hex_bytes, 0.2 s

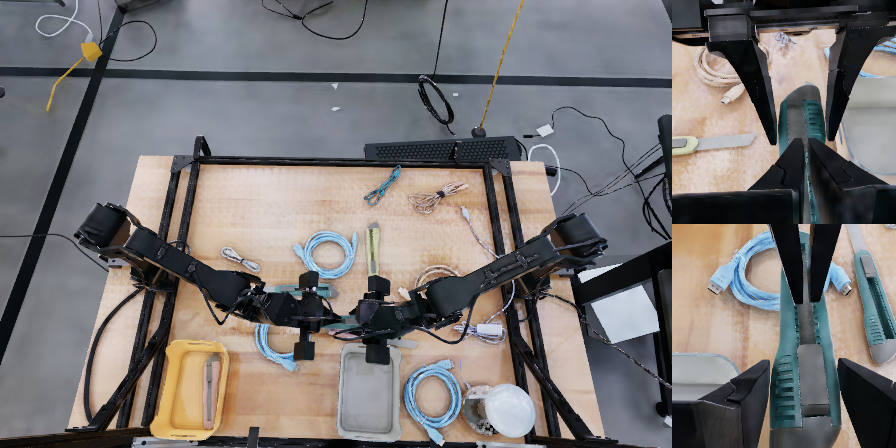R 42 917 173, -69 73 4, 4 -2 100, 35. L 3 886 175, 85 53 -2, -3 2 -100, 0. Camera 1033, 0 91 41, 100 0 0

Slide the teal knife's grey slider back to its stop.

80F7987BE90F7DA6C0FFF7C880578B7FC7E28197C6
